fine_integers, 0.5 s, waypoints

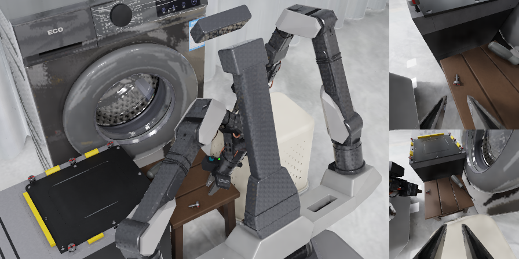R 313 -200 466, 14 44 -88, 95 -31 0, 19. L 188 -7 342, 19 38 -91, 89 -45 0, 28. Camera -581 575 1467, 61 -42 -67, -56 -83 0
31284,-20009,46610,-22702,-16417,-5614,1877,18790,-749,34231,-24382,-15046,-5375,2754

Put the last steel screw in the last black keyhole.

31241,-19936,46666,-22781,-16376,-5573,1870,19095,-882,31772,-24313,-15030,-5473,2743
